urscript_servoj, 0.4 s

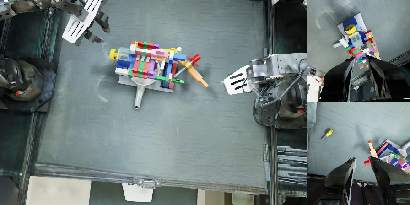R joints 7 -30 33 -7 78 -106, -3 -234 216, 10 15 -98, -44 90 9, 28. L joints 21 -19 16 -5 74 -129, 98 156 266, 3 -32 -95, 86 -47 19, 20. Camera -272 -11 1031, 23 1 -97, 7 -100 0
servoj([0.1248, -0.5224, 0.5800, -0.1169, 1.3659, -1.8554]) # right
rq_move(143) # right
servoj([0.3706, -0.3244, 0.2729, -0.0833, 1.2892, -2.2461]) # left
rq_move(173) # left

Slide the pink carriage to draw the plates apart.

servoj([0.0875, -0.6329, 0.4780, 0.0069, 1.5882, -1.7375]) # right
rq_move(142) # right
servoj([0.2876, -0.1013, 0.1395, -0.1348, 1.0324, -2.6226]) # left
rq_move(174) # left
